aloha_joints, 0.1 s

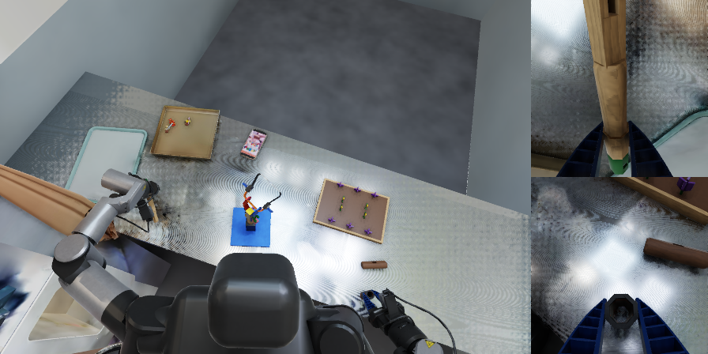R joints 67 -37 -31 -113 60 -45 0, 104 -432 60, 66 25 -71, 36 -93 1, 30. L joints -55 71 -57 -72 -105 -61 49, 481 435 54, 25 11 -96, -41 91 0, 24. Camera 30 -36 1193, 43 -1 -90, 1 -100 2
[-0.958, 1.239, -1.001, -1.259, -1.841, -1.069, 0.859, 0.23, 1.165, -0.648, -0.535, -1.971, 1.045, -0.792, -0.008, 0.29]

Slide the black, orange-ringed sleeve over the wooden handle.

[-0.958, 1.239, -1.001, -1.259, -1.841, -1.069, 0.859, 0.00, 1.167, -0.647, -0.538, -1.972, 1.042, -0.796, -0.008, 0.00]
